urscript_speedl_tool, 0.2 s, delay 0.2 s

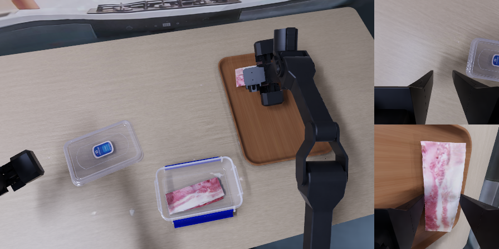R 235 733 526, -9 84 54, -17 -55 82, 54. L -399 638 153, -16 95 26, 83 -1 56, 30. Camera 779, 0 90 43, 100 -1 0

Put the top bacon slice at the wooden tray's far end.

speedl(in_tool([0.000, -0.004, 0.001, 0.01, 0.01, 0.01]), a=5) # right
rq_move(111) # right
speedl(in_tool([0.000, 0.000, 0.000, 0.00, 0.00, 0.00]), a=5) # left
rq_move(166) # left
